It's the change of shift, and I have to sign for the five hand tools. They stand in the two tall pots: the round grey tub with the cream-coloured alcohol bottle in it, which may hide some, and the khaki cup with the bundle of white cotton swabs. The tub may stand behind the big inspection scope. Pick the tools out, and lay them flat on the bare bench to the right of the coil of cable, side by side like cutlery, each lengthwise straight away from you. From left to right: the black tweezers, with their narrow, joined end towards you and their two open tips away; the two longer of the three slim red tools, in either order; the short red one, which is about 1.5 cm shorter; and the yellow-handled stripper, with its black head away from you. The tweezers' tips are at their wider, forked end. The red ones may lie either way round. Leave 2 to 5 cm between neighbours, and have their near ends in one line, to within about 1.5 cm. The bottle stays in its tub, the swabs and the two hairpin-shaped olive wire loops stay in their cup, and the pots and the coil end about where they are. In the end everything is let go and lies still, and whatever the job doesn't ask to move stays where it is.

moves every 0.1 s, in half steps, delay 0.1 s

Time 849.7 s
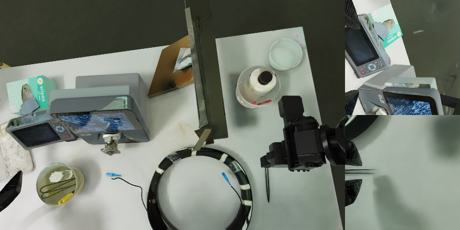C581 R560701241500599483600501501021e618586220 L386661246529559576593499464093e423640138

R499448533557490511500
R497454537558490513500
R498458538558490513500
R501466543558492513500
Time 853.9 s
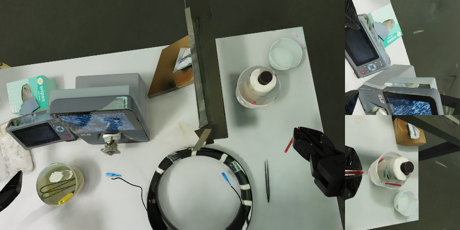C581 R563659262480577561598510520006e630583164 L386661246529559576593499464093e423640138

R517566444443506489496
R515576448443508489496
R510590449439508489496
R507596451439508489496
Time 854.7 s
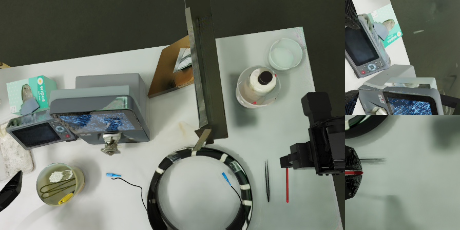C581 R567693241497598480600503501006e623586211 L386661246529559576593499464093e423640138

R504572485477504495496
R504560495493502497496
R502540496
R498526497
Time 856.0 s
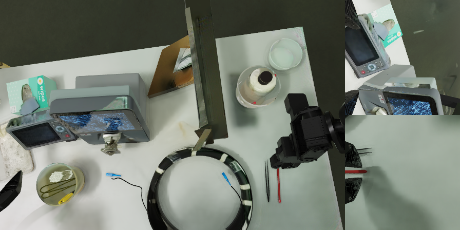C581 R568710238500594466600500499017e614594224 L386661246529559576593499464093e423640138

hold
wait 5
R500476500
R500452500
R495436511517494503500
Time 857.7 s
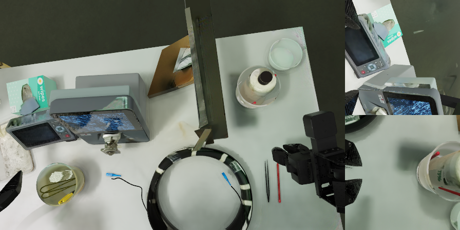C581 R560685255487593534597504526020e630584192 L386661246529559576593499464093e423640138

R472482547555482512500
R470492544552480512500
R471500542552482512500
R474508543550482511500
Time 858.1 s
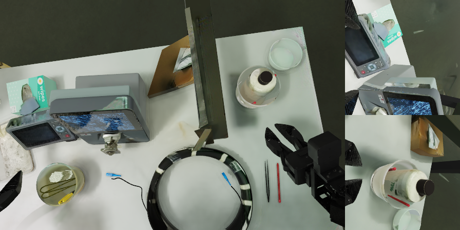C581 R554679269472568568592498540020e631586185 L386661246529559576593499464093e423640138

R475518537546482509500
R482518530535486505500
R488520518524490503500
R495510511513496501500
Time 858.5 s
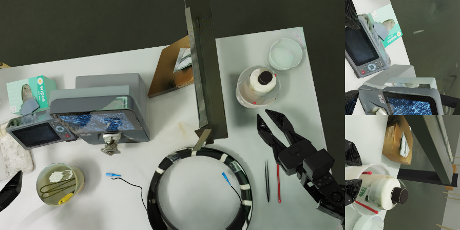C581 R548680278460541582587490548020e628593194 L386661246529559576593499464093e423640138

R500510500
hold
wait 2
R493506515
R485512528
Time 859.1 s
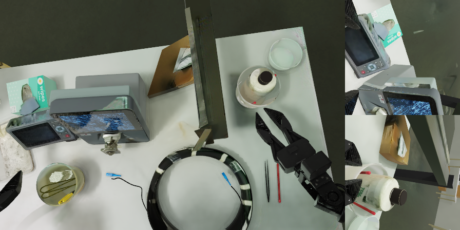C581 R548681279459539582587488549020e627596198 L386661246529559576593499464093e423640138

R486510532
R488510528
R491508521
R492504516
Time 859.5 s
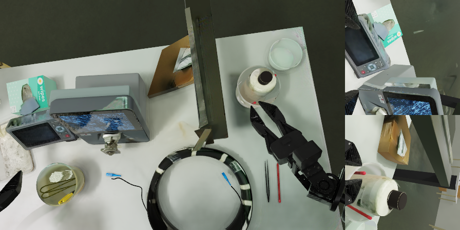C581 R545684284459539582586488549020e625598203 L386661246529559576593499464093e423640138

R497502510501500502481
R501500504501500502481
R501500502500500500488
hold
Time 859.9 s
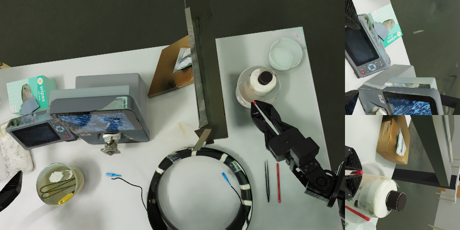C581 R545685285459539583587488549005e624599204 L386661246529559576593499464093e423640138

R500476503
R500456503
R497424502
R498406501
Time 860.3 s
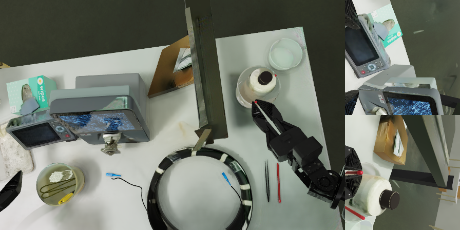C581 R545679285459540582586488549006e626595201 L386661246529559576593499464093e423640138

R496382501
R494368502
R502382489490504500496
R512406475476508497496
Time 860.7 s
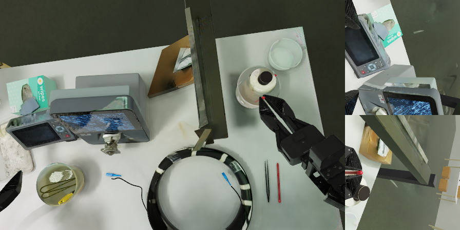C581 R545659283460543581587489549006e630587187 L386661246529559576593499464093e423640138

R526440454462514495496
R537468442451516490496
R547494438449518487496
R552506441452518487496
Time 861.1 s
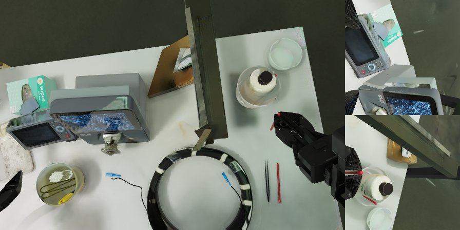C581 R551654270471571564591500541006e632582177 L386661246529559576593499464093e423640138

R553534440448516488496
R554550445445518488496
R553568447442520487496
R549580448442518487496
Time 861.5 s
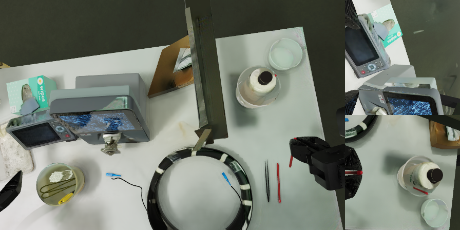C581 R562662256485594532596506527005e631580185 L386661246529559576593499464093e423640138

R546594448440518488496
R543602450440520488496
R539612455439520487496
R536616457438518485496
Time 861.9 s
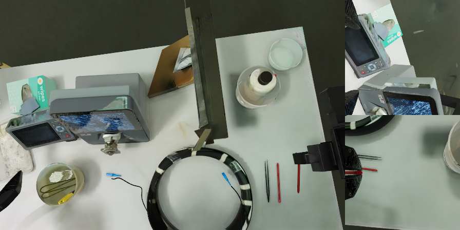C581 R571681245495599490599506511005e626583204 L386661246529559576593499464093e423640138

R530606466446516487496
R525596477458514488496
R515578487478508493496
R510562493493502497496
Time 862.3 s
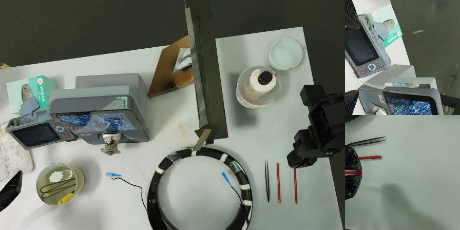C581 R576702239499591458600501500005e615592224 L386661246529559576593499464093e423640138

R504540495
R502526499
R501512502
R500504500
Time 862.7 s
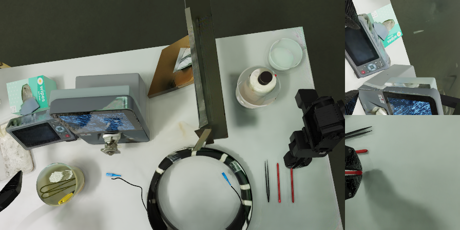C581 R576709238500590456600500499005e611596227 L386661246529559576593499464093e423640138

hold
hold
R498500501502500499516 L512504479493488500500
R498500501502500499516 L523508459484478502500
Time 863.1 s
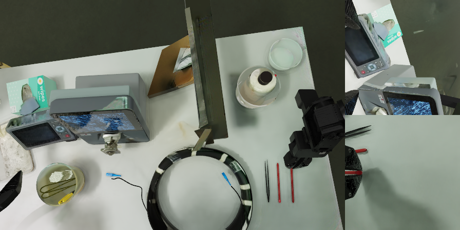C581 R576710238500590456600500499006e611596227 L386661246528559576594499466093e424640136

R501500502500500500513 L546514433474466501500e550466443
R502500503500500500505 L559518414468458500500e541438420
R501478502 L574524404466456500500
R498454501 L572532398462454502500
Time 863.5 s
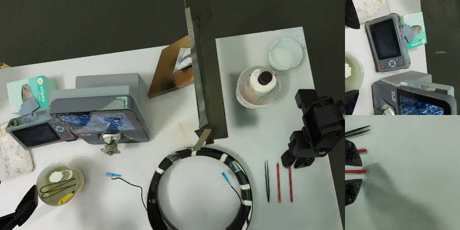C581 R576709238500590456600500499020e612595226 L395665232508573568600494495093e432632125

R502436513512496506500 L544520430476472505477e472398429
R502428523525490512500 L522516441481474504477e477422450
R501430543541486520500 L517510448482480503460e485448469
R499438557548482527500 L509508461485486503467e491472484
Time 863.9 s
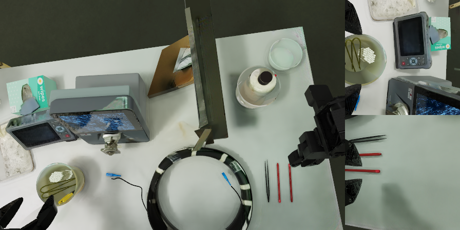C581 R577697242496595468600505505020e619589218 L403669222498581559599494511072e431621116

R503446567551480527500 L510520466486482505469
R502452572553480526500 L526534464484476502482
R502460575552482525500 L537540479484476499490
R501466578552482525500 L527548486483478497500
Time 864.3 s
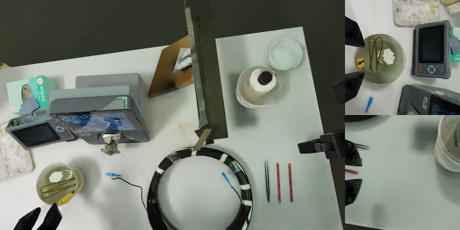C581 R577687256479598503595520524020e628583200 L407674215487587548596500527038e431620115

R495474577550480526500 L522532497492490496500
R495482572547480525500 L514512502e478472486
R492492569547480525500 Le467456477
R490502566546482524500 L504504492
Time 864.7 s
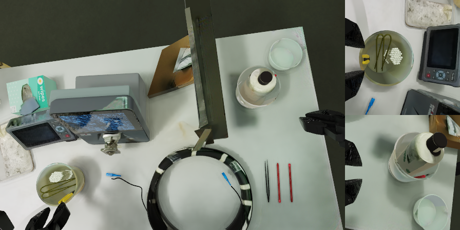C581 R575680276457583535585523548020e631583188 L409678214484589543594500534036e429620116

R485512562546482524500 L505502497
R481518563545480525500 Le472466488
R478530552539482521500 Le460452484
R477532551540484518500 L504504492
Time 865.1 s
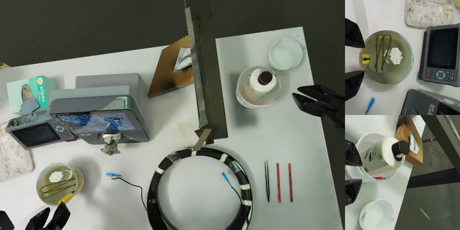C581 R570678292437555555572516567020e629588192 L409678214485589543594500534036e425615113

R478532535530486515500
R486532522519490509500 Le464456491
R495520511508496504500 Le463456492
R501512502 L504504495
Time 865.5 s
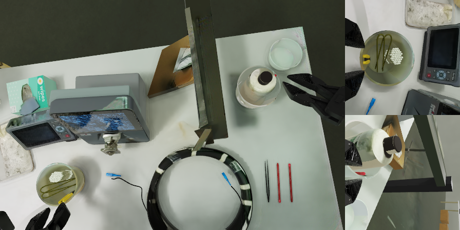C581 R566681300427536558565508576020e624598204 L409679214485589542594500534036e422610112

hold
hold
hold
hold
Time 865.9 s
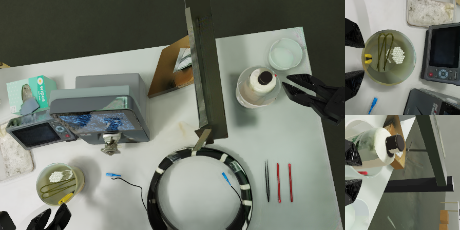C581 R566682300427536558565509576020e624599205 L410679214485589542594500533036e420608112

hold
hold
hold
hold
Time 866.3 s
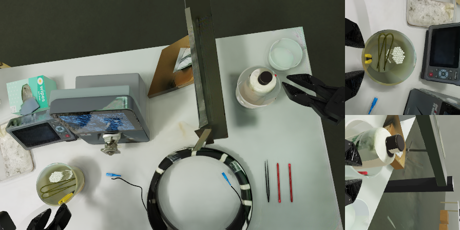C581 R566682300427536558565509576020e623599205 L410679214485589542594500533036e420607112

R487506509 L498518504501500502494
R475512520 L495536511501500502494
R473512521 L503538510502498499495e485494503
R480512517 L503534510503500498500e473478500
R486510512 L506530501
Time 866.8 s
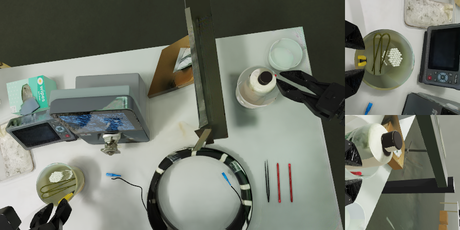C581 R562684303427536558564509576020e621601208 L408684216483588544594501534031e419608112

R490508510 L501522502
R496506505500500500481 L499510506500500500470e469484508
R497504500500500500481 L500506500500500500470e463474504
R499502498500500500488 L503506493497500500480
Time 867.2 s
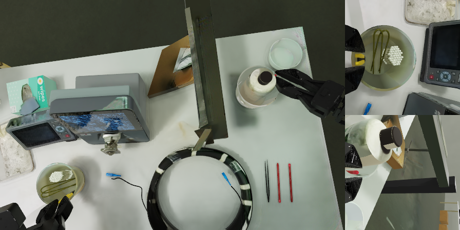C581 R560685305427536558564508576009e620602210 L408688217484588545594500534020e414606113

L503504493497500500483
R500478500 L502484496497500500483
R500456497 L500462497497500500483
R507422503 L495430506e472456498
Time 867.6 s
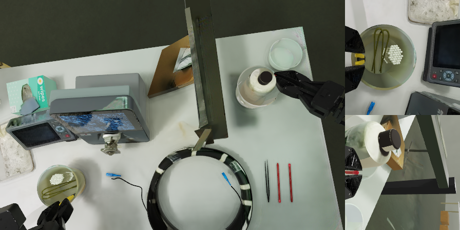C581 R560683305427536558564509576005e621600209 L409686216485589543594500534019e411603113

R508406504 L492412506e469438498
R510378507 L491392504
R511366505 L488376504502502506490
R526380482488506494496 L493376510506514505490
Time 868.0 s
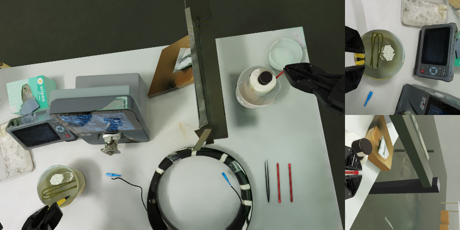C581 R562665304427537557565510576005e627590199 L411667216487590543594497534019e406592113

R542406456472512485496 L499384516508524504490
R550434428463518479496 L515402524510540500490
R550462408458520476496 L529420534513554498490
R542496397453520475496 L540432543517558496490e436554548
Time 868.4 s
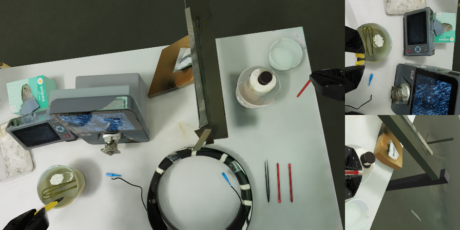C581 R572652291439560552574519564005e631581182 L416647219502588548599492510019e401581115

R534514400452520473496 L552440546517558493490e420564567
R527538403450518471496 L561448552517560490490
R523554408450518471496 L565456550516560488490
R516570412447518474496 L569462549515560487490
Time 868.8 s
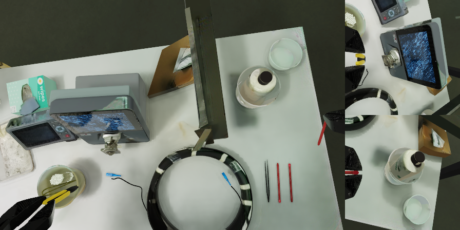C581 R579659268462587530587524543005e631579180 L428636227530582549593486466019e387591129

R517582417447520474496 L571466548515560487490e440540609
R517596420444520473496 L575470547515562487490e454532604
R515604418442520473496 L576474545515562487490
R513610425443520472496 L576478542514562485490
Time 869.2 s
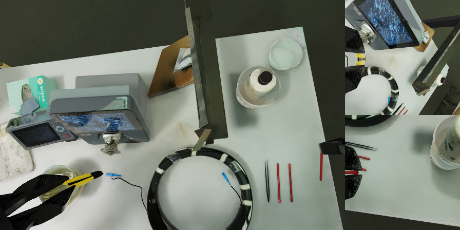C581 R583676252483598498596518520005e629581197 L442630237557573537568484428019e375599150

R512612430443522472496 L579480539512562486490e469472581
R510604441448518475496 L577488536511562487490e467444585
R513596452457516477496 L570496534509562489490
R510578473478508486496 L567498536506562488490
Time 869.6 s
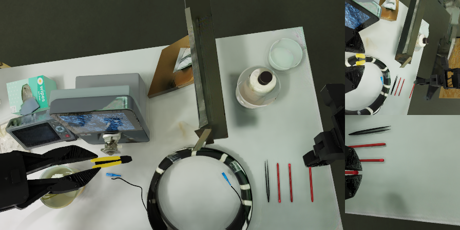C581 R584697240497593462600504502005e620589217 L458625246576563514527489404019e369594169

R510562486492502496496 L565500540506560488490
R505540494 L559504542507556490490
R502526499 L556506541509554491490
R500512500 L541506534507542495490
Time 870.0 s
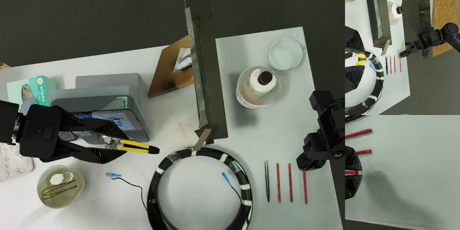C581 R585709237499590456600500499005e614595223 L471623254581556484483496402019e368578194

R500504500 L530506525505530497490
L516502513502514496490
L506502505
L501498502
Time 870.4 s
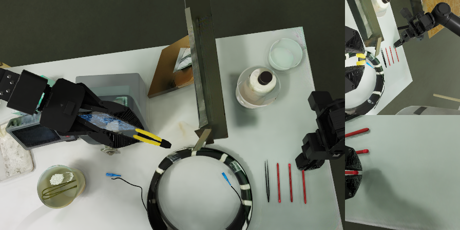C581 R585710237499590456600500499005e613596224 L476624258578555471465500406019e374570210

L503496500
L503496500
L503496500
L503496500
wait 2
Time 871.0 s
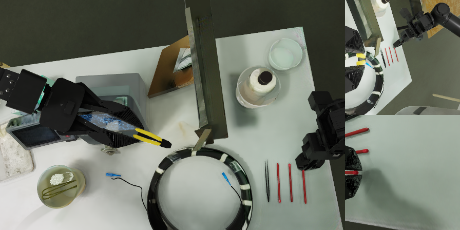C581 R585710237500590456600500499005e613596224 L476624258579554471465500406019e374570210

hold
R500500500500500500516
R500500500500500500516
R500500500500500500513
R500500500500500500505
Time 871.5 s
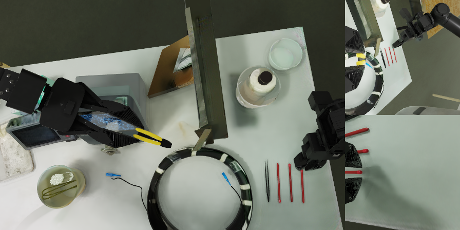C581 R585710237500590456600500499017e613596224 L476624258579554471465500406019e374570210

hold
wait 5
R500474500
R500448500
R485416506513490508500
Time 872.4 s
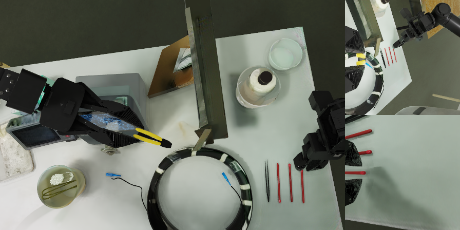C581 R585706237500590456600500499019e615594222 L476624258579554471465500406019e374570210

R467398509524478517500
R438392517533472523500
R421394519538470527500
R409398517538468527500
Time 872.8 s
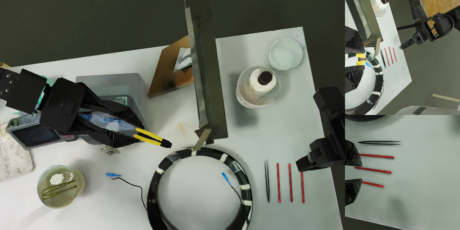C581 R576687239494596472598511515019e623585212 L476624258579554471465500406019e374570210

R407404517538468527500
R401410516538468527500
R400412514539470524500
R396416515536470523516
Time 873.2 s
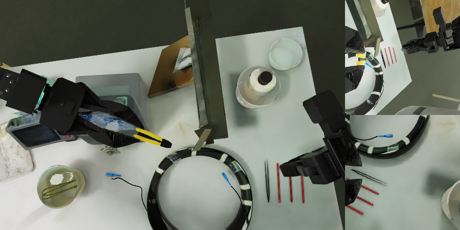C581 R556668242478598496589521541019e627580203 L476624258579554471465500406019e374570210

R396420515536468523516
R392424517536470523519
R390426514536470523512
R390432514536468523507
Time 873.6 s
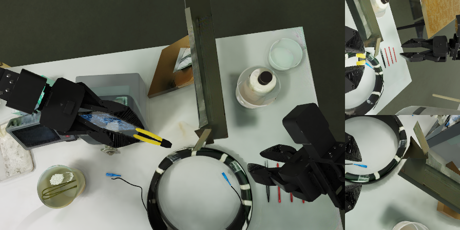C581 R533652246460591514573522565038e627577203 L476624258579554471465500406019e374570210

R388434515536468523500
R387438516535470522500
R386442515533470523500
R387448514532472521500
